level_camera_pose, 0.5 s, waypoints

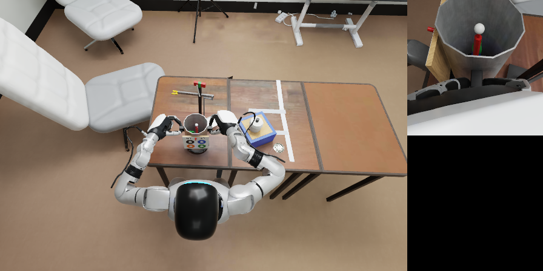R 36 913 546, -67 74 2, -5 -7 100, 16, tips -19 121 166, -20 148 171, -20 111 95, -39 113 88, -57 125 83. L -104 911 547, 86 50 8, -6 -5 100, 17, tips 5 121 167, 5 149 170, 13 112 98, 34 115 95, 53 125 92. Camera 1067, 0 87 49, 100 0 0
R509728386433574502495493600016t500500500i500500500m500500500r500500500l500500500 L474728387586550508494495600017t500500500i500500500m500500500r500500500l500500500

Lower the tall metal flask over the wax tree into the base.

R509731387433574502496493600000t500499500i500499500 L475730387586550508494495600000i500499500
